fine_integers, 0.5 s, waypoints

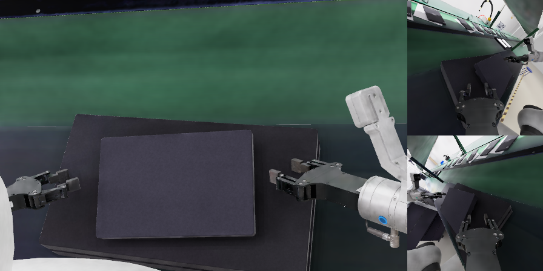R 325 -150 126, 44 78 -44, 60 -62 -51, 41. L 303 205 129, 53 -72 -45, -51 -70 51, 42. Camera 4 -195 859, 45 21 -87, 10 -98 -19
32498,-15006,12622,-20985,-4917,-9078,4142,30288,20453,12853,21602,-3581,9732,4224

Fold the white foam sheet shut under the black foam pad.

34503,-19834,15596,-21108,-4912,-9062,7059,31645,25262,15826,21706,-3533,9737,7060
